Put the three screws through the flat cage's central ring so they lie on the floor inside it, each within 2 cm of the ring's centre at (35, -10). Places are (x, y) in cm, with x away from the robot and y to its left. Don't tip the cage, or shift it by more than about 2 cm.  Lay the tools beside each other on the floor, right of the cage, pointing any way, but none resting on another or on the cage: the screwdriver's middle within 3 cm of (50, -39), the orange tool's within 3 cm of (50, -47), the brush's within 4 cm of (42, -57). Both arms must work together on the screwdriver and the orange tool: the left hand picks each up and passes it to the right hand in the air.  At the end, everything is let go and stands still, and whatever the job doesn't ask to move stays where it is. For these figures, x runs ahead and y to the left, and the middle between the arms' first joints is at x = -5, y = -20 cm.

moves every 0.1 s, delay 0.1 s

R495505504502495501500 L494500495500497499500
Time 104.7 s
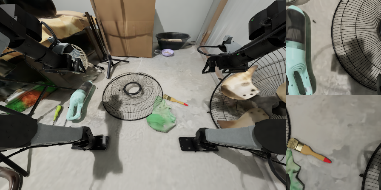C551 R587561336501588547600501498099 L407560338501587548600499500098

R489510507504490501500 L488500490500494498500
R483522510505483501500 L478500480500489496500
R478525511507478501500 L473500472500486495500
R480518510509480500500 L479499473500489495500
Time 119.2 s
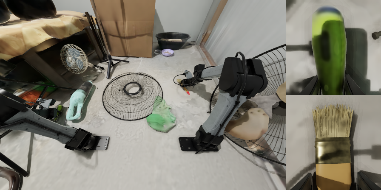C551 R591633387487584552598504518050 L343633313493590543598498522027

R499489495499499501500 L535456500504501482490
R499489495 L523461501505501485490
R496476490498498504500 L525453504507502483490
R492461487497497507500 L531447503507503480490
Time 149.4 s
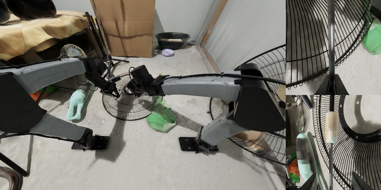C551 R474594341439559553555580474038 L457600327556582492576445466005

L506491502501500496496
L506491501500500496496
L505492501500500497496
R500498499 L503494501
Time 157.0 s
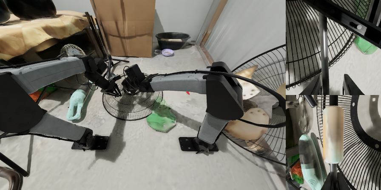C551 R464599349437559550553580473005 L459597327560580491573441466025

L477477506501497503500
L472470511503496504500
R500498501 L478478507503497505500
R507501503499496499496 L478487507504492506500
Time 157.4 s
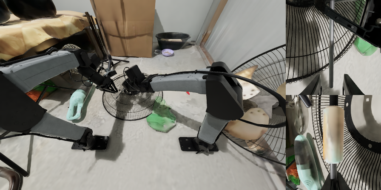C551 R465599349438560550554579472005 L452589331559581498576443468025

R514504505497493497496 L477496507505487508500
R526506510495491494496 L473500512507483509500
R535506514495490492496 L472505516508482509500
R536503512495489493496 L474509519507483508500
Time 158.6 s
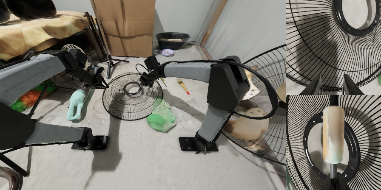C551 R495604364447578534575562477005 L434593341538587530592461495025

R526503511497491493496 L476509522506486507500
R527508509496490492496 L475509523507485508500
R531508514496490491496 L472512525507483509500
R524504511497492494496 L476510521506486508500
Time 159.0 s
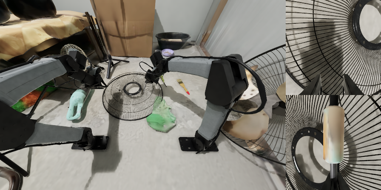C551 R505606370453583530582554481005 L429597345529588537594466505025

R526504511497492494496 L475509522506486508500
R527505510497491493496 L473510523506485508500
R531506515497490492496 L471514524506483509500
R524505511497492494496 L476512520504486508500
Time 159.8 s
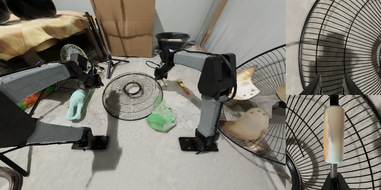C551 R524610381463590524591540490005 L419602353509587548593476526025

R528508510498493493496 L474514520503485508500
R529508511497492492496 L472514521504484509500
R534509516498492491496 L469517523503482510500
R526508511498494494496 L474515518502485508500
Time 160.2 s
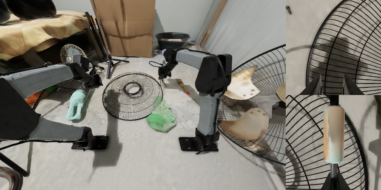C551 R534612387469592522595532496005 L413605357498587550591480537025

R530510509497494493496 L474514518503485508500
R530510510498493493496 L472513519503484509500
R534511517499493492496 L469516521503481510500
R526510511498495494496 L474515516502485508500
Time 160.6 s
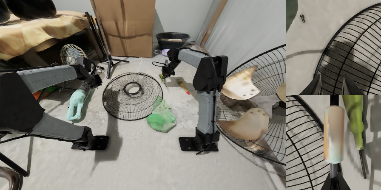C551 R544615392475595521597525501005 L408609361487586550586485548025

R529511511498495493496 L474512517503484509500
R530512511498493492496 L472509519504484509500
R534513515499492491496 L469513521503482510500
R527511510499494493496 L475510518503485509500
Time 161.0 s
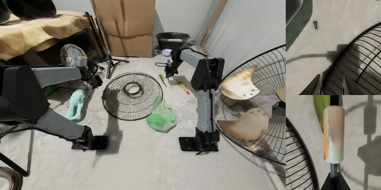C551 R553618397482596522598516507005 L404614364477586546581490558025

R528515510499495492496 L473506520504484510500
R527516513500493491496 L472505522505483510500
R529517520502492490496 L470508524504482511500
R522514514501494493496 L476507518504485509500
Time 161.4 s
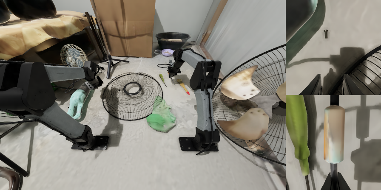C551 R562622403490597523599507513005 L399618368466584543573494568025

R515516506500496495496 L476510516503484509500
R506515502500496497496 L477510516503484509500
R501516503501496498496 L477513519502484509500
R499512503501497499496 L481510514502488508500
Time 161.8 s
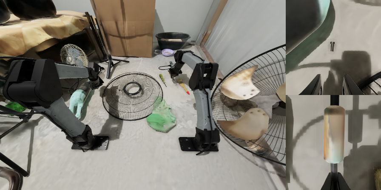C551 R567627404495597523598501517005 L394622371458582538564498577025

R498509503 L484508511502489508500
R498508503 L486506510502490507500
R498510500 L486507511502491507500
R498507500 L487509509501491506500
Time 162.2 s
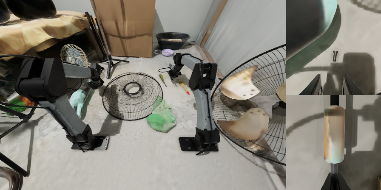C551 R567632404496597522598499519005 L392625373453581535558499581025

R497501502 L489507506501493506500
R497498503502500502496 L490507507501494506500
R497498502 L491507507500494506500
R497501500500501502496 L491508508500494505500
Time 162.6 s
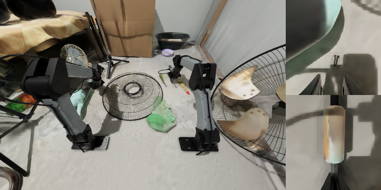C551 R567634404496597523598499519005 L391627374450580533555499584025

R497501499 L491507507500495505500
R497501499 L492505503500496505500
R497501499 L493504502499497505500
R497501499 L493503502499497505500
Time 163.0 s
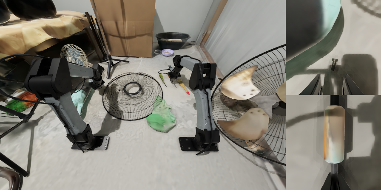C551 R567634404496597523598499519005 L391627375450580533553499585025

R497501499 L493503502499498505500
R497501499 L493504502499498505500
R497501499 L494503502499498504500
R498500499 L496501502500499503500
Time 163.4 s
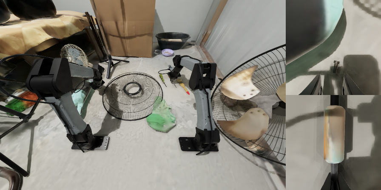C551 R567634404496597523598499519005 L389629375447579531552502586025

R498501499 L498499503
L499498502
hold
hold
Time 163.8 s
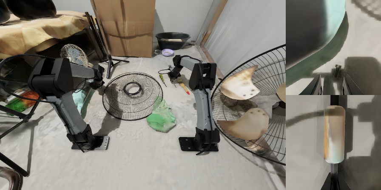C551 R567634404496597523598499518005 L388628375445578531551502586025

hold
hold
R499500499500499500514 L501505503
R500500499500499500514 L501509506
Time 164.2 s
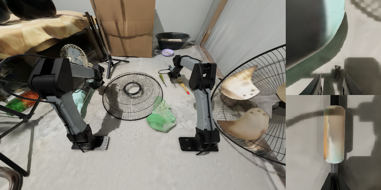C551 R567634404496597523598500518007 L388628375445578531551502586025

R500500500500499500511 L499514507
L498516506
R501495497 L497513503
R501489495498500499500 L496509503
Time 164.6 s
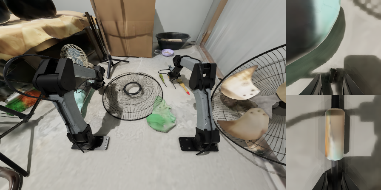C551 R567634404495597523598500518018 L388632377445578531551502586025

R501475497500500500500 L496507501
R500460500502499500500 L496508500
R501463503504500500500 L496508498
R500460495506499501517 L497508497
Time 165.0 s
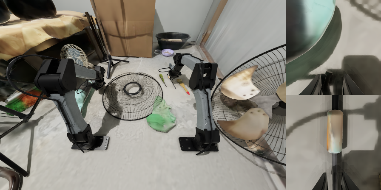C551 R566627405495597524598500518018 L388633379445577533551500586025

R500458485506499501517 L497507496497500499500
R500447481509499501510 L497507495497500499500
R499434486514500502538 L497507495497500499495
R499431487517500502538 L497505495497500499495
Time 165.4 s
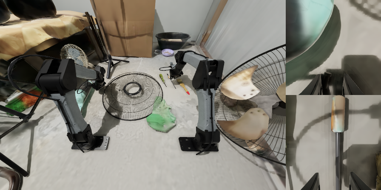C551 R566619397494597524598502519051 L388633379445577532551501586024

R499437485515500502521 L497505496497500499492
R500456490512500501500 L498505496497500499492
R500459491511500501527 L500505496498500499492
R500459487511500501527 L501505496498500499493
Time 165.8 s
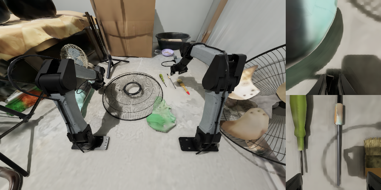C551 R566605393493594533598501519083 L387633379445577532551501586013

R500453482511500502515 L501504496498500499494
R500456488511500502500 L501504496498501499495
R500455491512500502500 L502504497498501499495
R501463490510500501500 L502504497498501499495
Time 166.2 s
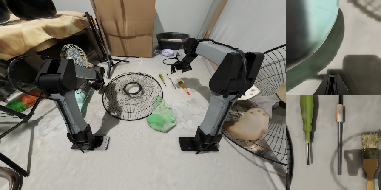C551 R566595388491591539598501520098 L387633378444577531551502586007

R502468488508501501500 L502504497499500498495
R502468489509501501500 L502504497499500498506
R502470490508501501500 L502504497
R502475492507501501500 L501504497
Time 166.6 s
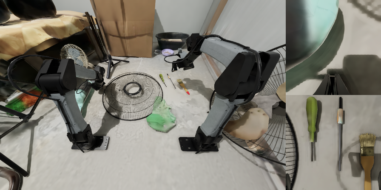C551 R566590384490590543598501520098 L387633378444577531551502586007

R502478495507501501500 L501504498
R503481495506501500500 L501504497
R503480494506501500500 L501504497
R503478495507501500500 L501504497
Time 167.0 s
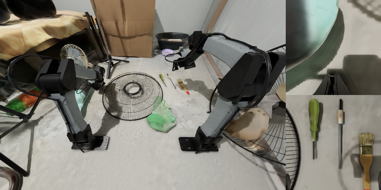C551 R565587383490589544598501520098 L387633378444577531551502586007

R503477494507501500500 L501504497
R503479494506501500500 L501504497
R503482496506501500500 L501504497
R503485497505501500500 L501504497
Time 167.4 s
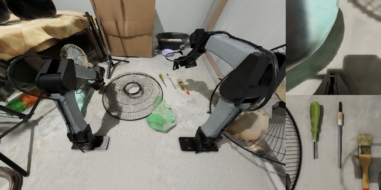C551 R565584382490588546598501520098 L387633378444577531551502586007

R503487497504501500500 L501504497
R503487498504501500500 L501504497
R503487498504501500500 L501504497
R503488498504501500500 L501504497
R502491499503501500500 L501504497
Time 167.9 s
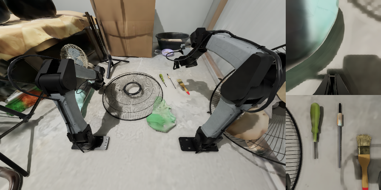C551 R566582382490587548598501520098 L387633378444577531551502586007

R501496501 L501504497
R500501502 L501504497
R500502503 L501504497
R500502502 L501504497
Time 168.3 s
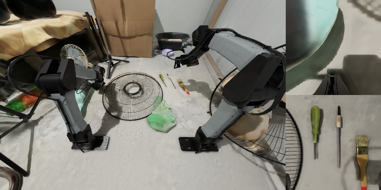C551 R566581381490586550598500519098 L387633378444577531551502586007

R500502502 L501504497
R500502502 L501504497
R500502501 L501504497
R500502501 L501504497
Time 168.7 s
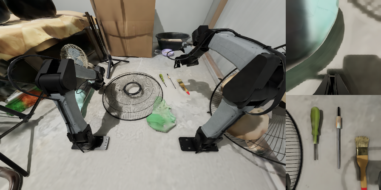C551 R566580382490586550598500519098 L387633378444577531551502586007

R500502501 L501504497
R500502500 L501504497
R500502500 L501504497
L501504497
L501504497
L501504497
R500502500 L501504497
L501504497
L501504497
L501504497
L502497496498500499500
L504490494
L507478495497501498500
L512468495497502496500
L519458497498509495500
L524448501501515494500
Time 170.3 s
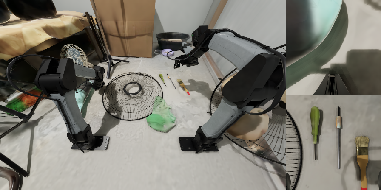C551 R566581382490586550598500519098 L389633375449582525553507585007

L534441504503520494500
L544441505503524494500
L551448505502524495500
L552455503501523495500
